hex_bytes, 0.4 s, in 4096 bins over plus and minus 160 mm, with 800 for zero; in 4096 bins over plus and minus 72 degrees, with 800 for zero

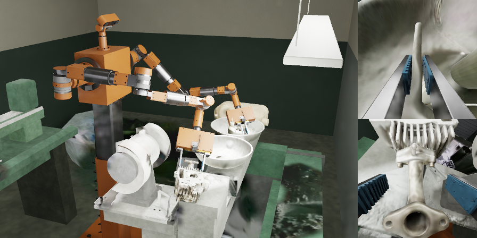R 53 729 1410, -16 72 -68, -98 -19 3, 88. L 395 826 2023, 18 66 -73, -98 14 -12, 15. Camera 880, 0 34 94, 100 0 0

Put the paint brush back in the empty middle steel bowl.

94A89E4498018007FE01DC397EC5707F680B7F5FFF
